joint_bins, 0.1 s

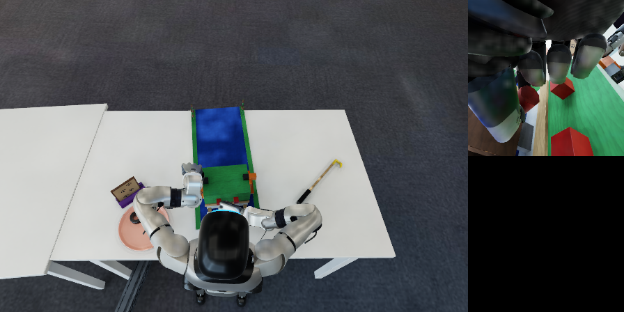R joints -66 -56 114 -31 -76 24 1, 222 -7 68, 56 1 -83, 3 -100 0, 18, tips -10 -82 123, -12 -113 123, -1 -83 78, 13 -85 73, 29 -88 66. L joints -71 52 -86 -28 53 90 -81, 308 118 145, -3 -18 -98, 98 19 -6, 27, tips 21 70 134, 19 110 132, 19 80 82, 32 83 74, 44 86 63. Camera -161 -29 1119, 51 1 -86, 5 -100 2

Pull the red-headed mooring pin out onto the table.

128 128 128 128 128 128 128 0 128 128 128 128 128 128 128 128 128 128 128 128 128 128 128 138 139 150 128 112 106 135 94 128 128 128 128 128 128 128 128 128 128 128 128 128 128 128
